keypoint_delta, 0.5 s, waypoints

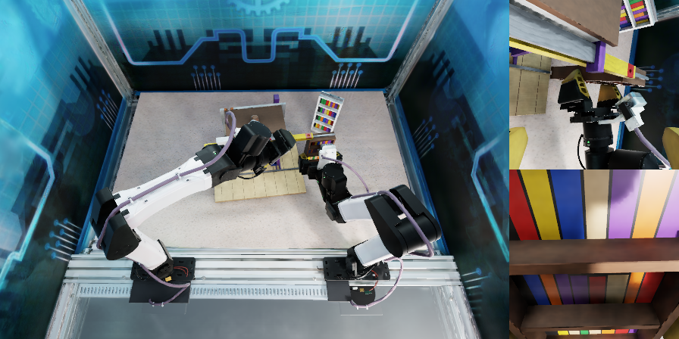R 199 829 512, -10 26 96, 99 0 10, 84. L 54 682 436, 58 61 54, 63 -76 17, 92. Camera 942, -2 88 48, 100 2 0

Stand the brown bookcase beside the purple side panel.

R484499499542499504461500495 L500500500503496501497503499
